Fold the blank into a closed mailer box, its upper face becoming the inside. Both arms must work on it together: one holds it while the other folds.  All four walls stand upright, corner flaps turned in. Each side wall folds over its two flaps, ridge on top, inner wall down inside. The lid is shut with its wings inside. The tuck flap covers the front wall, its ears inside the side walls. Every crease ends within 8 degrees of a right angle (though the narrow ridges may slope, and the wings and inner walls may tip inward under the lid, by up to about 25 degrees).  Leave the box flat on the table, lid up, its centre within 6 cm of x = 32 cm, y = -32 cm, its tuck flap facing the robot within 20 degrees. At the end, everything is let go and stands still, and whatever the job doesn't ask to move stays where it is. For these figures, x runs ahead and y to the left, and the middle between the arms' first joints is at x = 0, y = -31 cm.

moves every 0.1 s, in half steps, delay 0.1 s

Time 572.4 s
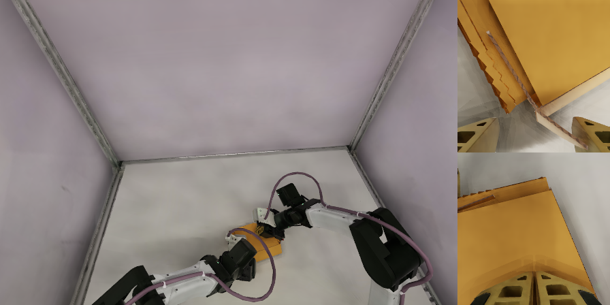C548 R519709345427568498497499600000 L506717320529587540596476484050

L500484494
L498482494502498496490
L498480496502498496490
L500478498502498496482
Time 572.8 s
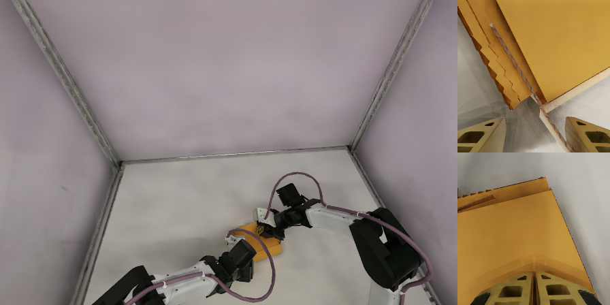C548 R519709345427568498497499600000 L505718319528588539596477484038

L502476500504498496487
L502476498504498496493
L502476500
L502476500
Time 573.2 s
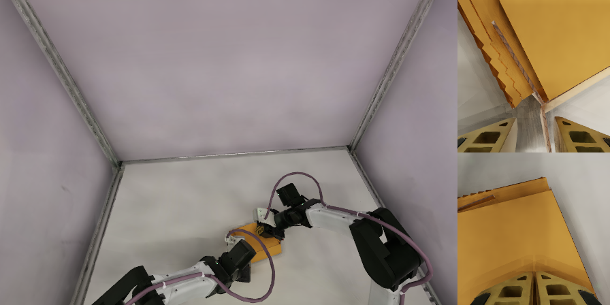C548 R519709345427568498497499600000 L505718319528588539596477484023

L502482498
L498492496
L498500496
L496502498
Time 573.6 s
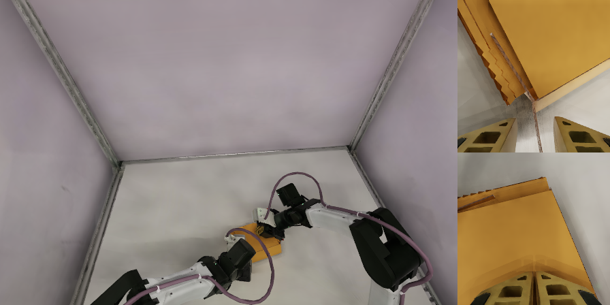C548 R519709345427568498497499600000 L506715319530586541595474484023

hold
hold
hold
hold
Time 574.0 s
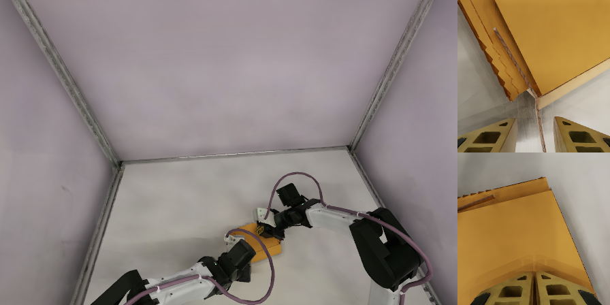C548 R519709345427568498497499600000 L505715319529587540596475484023

hold
R500500502 L502498502500500500487
R498498506 L504500504500500500487
R498498508 L504500504500500498483
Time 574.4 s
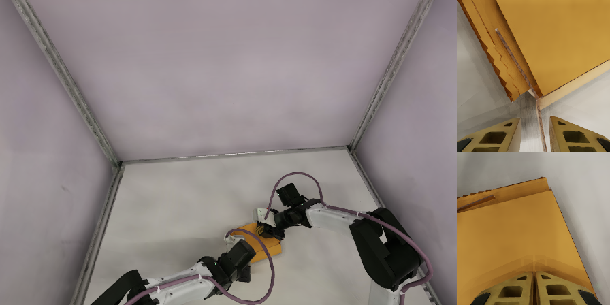C548 R519709345427568498497499600000 L505715319529587541596476485014

R497498512 L504500504500500498489
R497498512 L504500504
R497498512 L504500504
R497498512 L504500504
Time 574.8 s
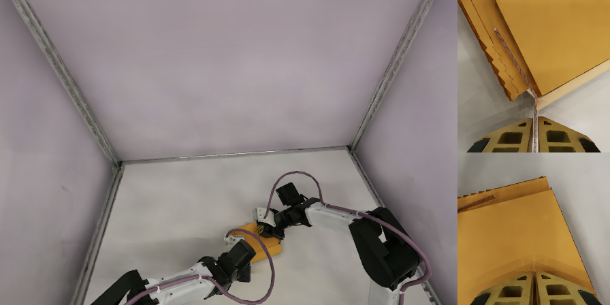C548 R519709345427569497497501600000 L505715319529587541596476485000

R497498512 L504500504
R497496512 L504500504
R497492512 L504500504
R497490512 L504500504
R497488512 L504500504
